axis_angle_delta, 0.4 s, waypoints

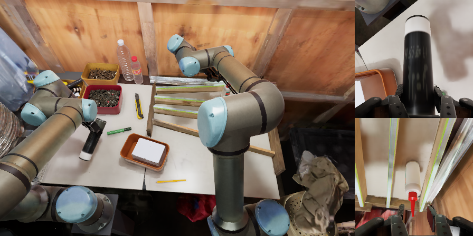R 649 -178 192, 11 -70 -71, 99 17 -1, 38. L 319 372 148, -15 -33 -93, 47 80 -36, 48. Camera -120 -18 1007, 53 3 -85, 6 -100 1

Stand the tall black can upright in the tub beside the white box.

right position: 0.0 0.0 0.0; rotation: -0.10 0.46 0.88 0.1; gripper: 3.8
left position: -1.9 -4.7 4.3; rotation: -0.62 -0.38 -0.69 36.0; gripper: 0.8
